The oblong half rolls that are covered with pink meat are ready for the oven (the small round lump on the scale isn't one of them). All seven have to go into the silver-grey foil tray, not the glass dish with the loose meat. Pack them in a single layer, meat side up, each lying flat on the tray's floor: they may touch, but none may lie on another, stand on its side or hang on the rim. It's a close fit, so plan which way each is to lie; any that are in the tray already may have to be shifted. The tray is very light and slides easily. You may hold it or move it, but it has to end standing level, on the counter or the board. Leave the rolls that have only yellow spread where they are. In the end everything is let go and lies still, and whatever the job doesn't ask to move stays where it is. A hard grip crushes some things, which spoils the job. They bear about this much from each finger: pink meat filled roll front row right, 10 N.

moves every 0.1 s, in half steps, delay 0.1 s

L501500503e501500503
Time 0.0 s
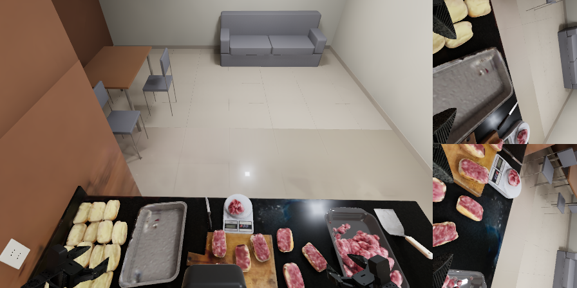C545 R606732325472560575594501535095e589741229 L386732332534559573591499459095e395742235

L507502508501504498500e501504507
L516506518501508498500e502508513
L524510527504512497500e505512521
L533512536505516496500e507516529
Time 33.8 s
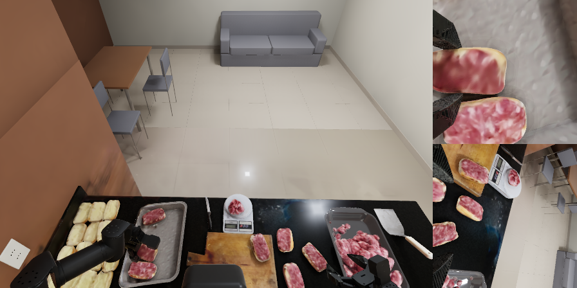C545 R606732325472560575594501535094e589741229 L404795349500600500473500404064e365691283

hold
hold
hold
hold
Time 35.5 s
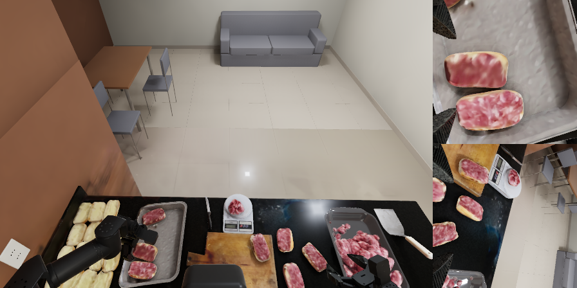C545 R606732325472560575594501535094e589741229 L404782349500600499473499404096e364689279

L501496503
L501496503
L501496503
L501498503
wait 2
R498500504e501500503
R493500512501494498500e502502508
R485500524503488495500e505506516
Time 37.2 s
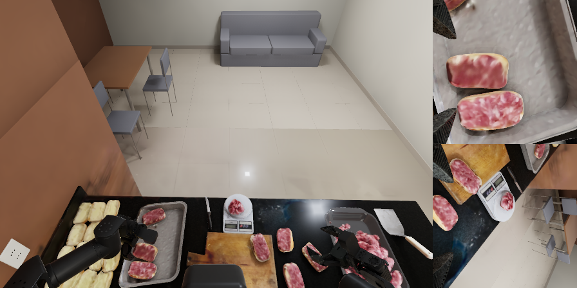C545 R586732349450558564566479572094e593744248 L404781349500600500473500404095e364689279

R403494574518450476500e512498575
R394494570519446474500e513494577
R390496563521446470500e512488579
R389502553522446469500e511484576
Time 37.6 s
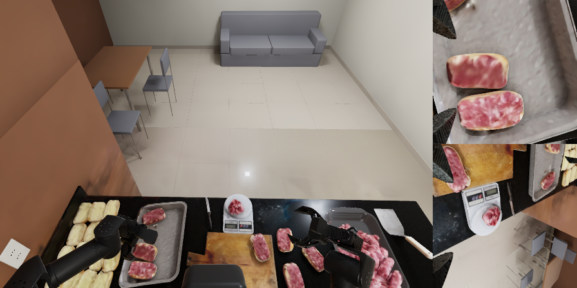C545 R567732362440561552535460585094e595744261 L404781349500600500473500404095e364689279

R386508543521444466500e511480576
R389516533522442464500e511474576
R395522522522442464500e511470572
R406534513520444463500e510466569
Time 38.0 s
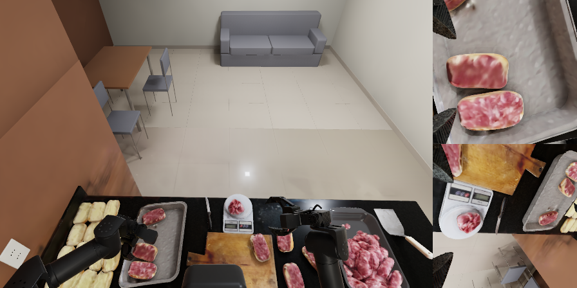C545 R544735369438569537486444582094e596740275 L404781349500600500473500404095e364689279

R417542502519442460500e510464565
R433552493518444459500e510460560
R449558488517446461500e510458553
R468564483514446462500e510458549
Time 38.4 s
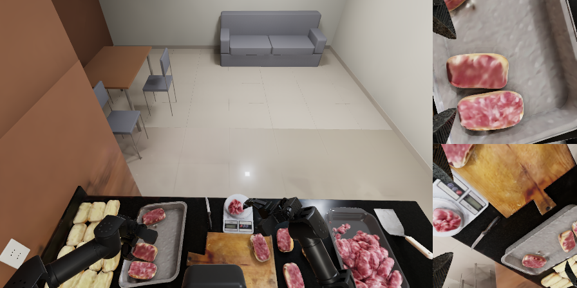C545 R527746368447581523440445558094e598733288 L404781349500600500473500404095e364689279

R488568480512448461500e510456544
R505570478509452462500e511456538
R521570477507456463500e510458533
R535566478505458466500e510460528
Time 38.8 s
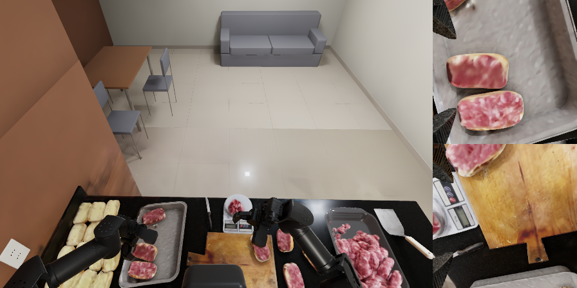C545 R525761362464592512411462525094e600725296 L404781349500600500473500404095e364689279

R546562477504460468500e510460524
R557556479501466469500e510462519
R561548481499470472500e509466516
R561540483497472476500e508470514
